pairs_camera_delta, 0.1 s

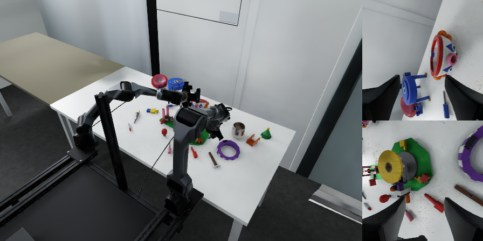R 127 56 1216, -20 42 89, 61 76 -23, 59. L 56 -149 1441, 35 -15 92, -2 99 17, 71. Camera 948, 1 -77 -63

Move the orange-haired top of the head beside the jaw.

R: position x=+0 y=+0 z=+0 | L: position x=+16 y=+27 z=+7 rotation rx=+1.9 ry=+2.3 rz=+3.0 grip=-1
